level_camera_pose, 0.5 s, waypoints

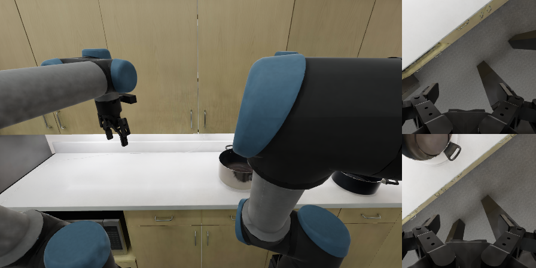R 276 312 674, -1 100 4, 80 3 -59, 85. L -303 304 608, 1 100 2, 82 0 -58, 85. Camera 800, 0 41 91, 100 0 0
R569578419499600504580503441085 L424576402501600502582500442085

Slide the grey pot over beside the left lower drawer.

R579610452491596525592518465085
